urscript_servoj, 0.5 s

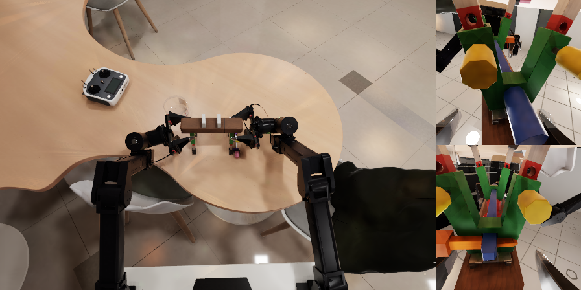R joints 8 156 113 77 -85 -147, 524 -61 124, -7 100 6, -100 -7 2, 83. L joints -5 146 91 89 73 148, 522 99 133, 19 -97 14, 98 19 -4, 83. Camera 48 6 877, 48 -1 -88, -3 -100 -1
servoj([0.1332, 2.7178, 1.9671, 1.3443, -1.4847, -2.5685]) # right
rq_move(15) # right
servoj([-0.0919, 2.5547, 1.5929, 1.5472, 1.2758, 2.5853]) # left
rq_move(15) # left

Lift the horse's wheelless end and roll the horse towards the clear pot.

servoj([0.0902, 2.5139, 1.6752, 1.1199, -1.3485, -2.9110]) # right
rq_move(12) # right
servoj([-0.0443, 2.3675, 1.3936, 1.2559, 1.2884, 2.7192]) # left
rq_move(11) # left
